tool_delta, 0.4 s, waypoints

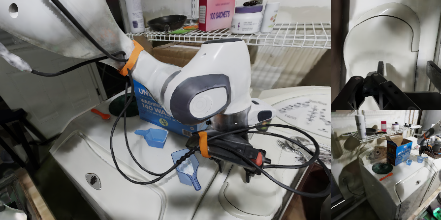R 154 407 259, 17 97 -14, -77 22 59, 61. Camera 442, -5 57 82, 100 9 0

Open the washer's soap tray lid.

R504506519499501501500
